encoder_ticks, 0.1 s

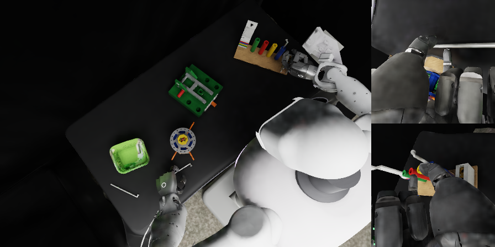R joints -25 -42 104 102 113 -31 -7, 387 -428 161, 89 -42 -19, -43 -90 0, 14, tips -40 -84 193, -38 -105 192, -22 -78 94, -2 -80 88, 17 -86 79. L joints 48 -78 -19 99 -96 -42 0, 246 283 17, 4 -41 -91, 99 10 0, 22, tips -50 81 189, -50 113 190, -27 82 91, -7 83 86, 12 89 76. Camera 222 258 1208, 16 -11 -98, -59 -81 -1
1765,1570,3235,3207,3338,1700,1967,14,-40,-84,193,-38,-105,192,-22,-78,94,-2,-80,88,17,-86,79,2599,1158,1829,3175,950,1568,2047,22,-50,81,189,-50,113,190,-27,82,91,-7,83,86,12,89,76

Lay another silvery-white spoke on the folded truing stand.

1765,1570,3235,3207,3338,1700,1967,16,-40,-85,193,-38,-104,192,-22,-78,94,-2,-80,88,17,-86,79,2613,1131,1835,3206,944,1589,2043,21,-50,81,189,-50,113,190,-27,82,91,-7,83,86,12,89,76
